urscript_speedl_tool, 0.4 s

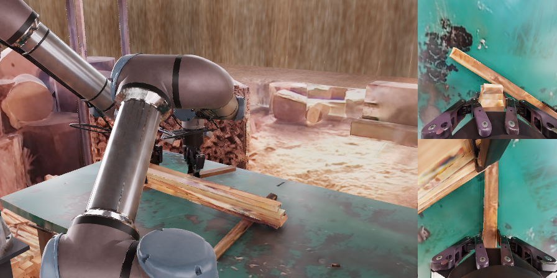R -54 545 1338, 0 100 0, -46 0 89, 37. L -193 514 1223, 9 100 -5, 50 0 87, 55. Camera 570, 0 30 95, 100 0 0

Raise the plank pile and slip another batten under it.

speedl(in_tool([0.002, 0.008, 0.004, 0.00, 0.00, 0.11]), a=5) # right
rq_move(255) # right
speedl(in_tool([-0.002, -0.002, 0.000, 0.00, 0.00, 0.00]), a=5) # left
rq_move(213) # left
